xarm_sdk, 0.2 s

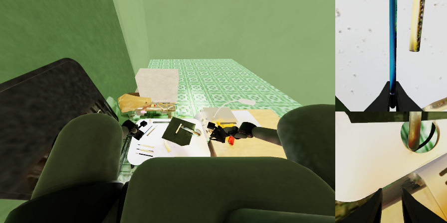R 400 -264 102, 20 38 -90, 88 -47 0, 23. L 448 277 28, 19 -13 -97, -57 -82 0, 6. Base. Camera 64 58 726, 69 0 -72, 0 -100 0
right.set_servo_cartesian([399.9, -263.5, 102.2, 179.9, -25.3, 62.0])
right.set_gripper_position(216)
left.set_servo_cartesian([447.5, 276.7, 27.9, 179.9, -13.3, -34.7])
left.set_gripper_position(59)
base.move(0.0, 0.0, 0.0)

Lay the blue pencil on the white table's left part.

right.set_servo_cartesian([399.9, -263.4, 102.1, 180.0, -25.2, 62.1])
right.set_gripper_position(228)
left.set_servo_cartesian([448.3, 278.9, 23.1, 180.1, -13.3, -34.6])
left.set_gripper_position(0)
